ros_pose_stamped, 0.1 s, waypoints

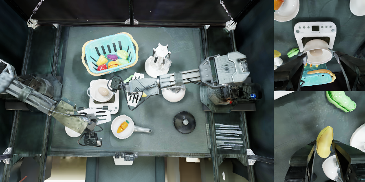R -2 -38 77, 15 -7 -99, 95 -26 16, 30. L -102 147 150, 31 3 -95, -7 100 1, 58. Camera -197 -25 908, 23 -1 -97, 0 -100 1
right_pose: {position: {x: -0.0020, y: -0.0382, z: 0.0767}, orientation: {x: 0.792, y: 0.605, z: 0.038, w: 0.073}}
right_gripper: {position: 0.0304}
left_pose: {position: {x: -0.1023, y: 0.1469, z: 0.1503}, orientation: {x: -0.035, y: 0.987, z: 0.010, w: 0.156}}
left_gripper: {position: 0.0581}

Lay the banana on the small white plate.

right_pose: {position: {x: -0.0204, y: -0.0328, z: 0.0835}, orientation: {x: 0.866, y: 0.496, z: 0.018, w: 0.062}}
right_gripper: {position: 0.0000}
left_pose: {position: {x: -0.1346, y: 0.1137, z: 0.1513}, orientation: {x: -0.035, y: 0.988, z: 0.002, w: 0.153}}
left_gripper: {position: 0.0583}
